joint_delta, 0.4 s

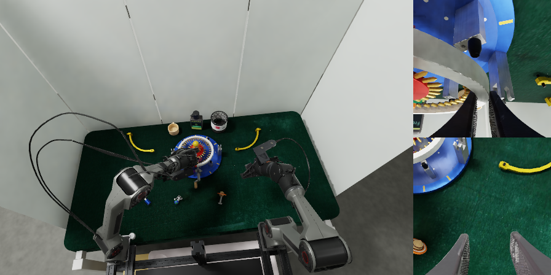R joints 4 60 -32 17 36 -30, 249 -251 184, 52 21 -83, 39 -92 0, 37. L joints -50 122 -81 44 51 86, 375 58 92, 53 21 -82, -31 95 4, 10. Camera -141 -42 1051, 53 -3 -85, -8 -100 -1

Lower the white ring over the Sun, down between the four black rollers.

L497491498505491495490
